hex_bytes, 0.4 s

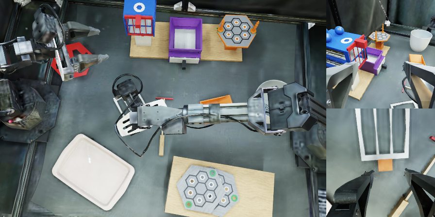R -50 889 232, -9 97 23, 88 -3 47, 46. L -148 648 367, 91 26 32, 34 -1 -94, 65. Camera 916, 1 96 30, 100 -1 0

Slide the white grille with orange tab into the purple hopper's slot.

7FE8078068037F68054988077628268877F67ED000
